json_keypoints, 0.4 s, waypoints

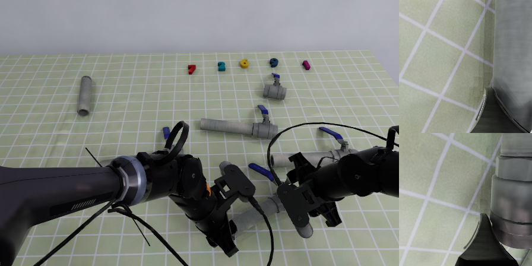R 268 -162 32, 32 17 -93, 84 41 36, 43. L 192 -2 32, -7 -36 -93, -88 -42 23, 32. Camera 32 38 551, 62 0 -78, -2 -100 -2
{"right": {"points": [229.4, -182.0, 144.4, 241.6, -174.7, 21.1, 294.2, -149.1, 43.8]}, "left": {"points": [200.3, 40.5, 144.2, 169.3, -13.3, 38.3, 215.0, 8.7, 26.5]}}

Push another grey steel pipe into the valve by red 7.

{"right": {"points": [231.2, -181.2, 133.8, 248.1, -170.6, 12.8, 290.8, -151.1, 31.0]}, "left": {"points": [152.7, 18.1, 132.1, 179.1, -12.7, 17.3, 214.8, 4.8, 28.2]}}
